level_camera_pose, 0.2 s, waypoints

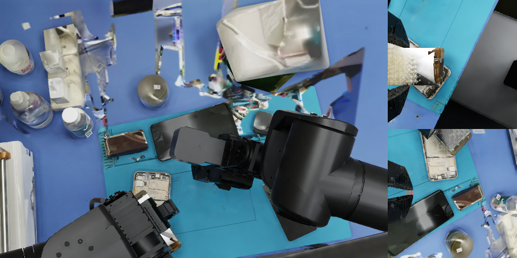R 8 908 118, -40 91 12, 21 -3 98, 9. L -82 919 1, 0 100 0, -82 0 -57, 61. Camera 993, 0 98 19, 100 0 0
R502727280460591512521497598009 L479730250500600500418500443061

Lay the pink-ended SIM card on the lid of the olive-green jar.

R493727292459590512515494599000 L479730250500600501417501444049
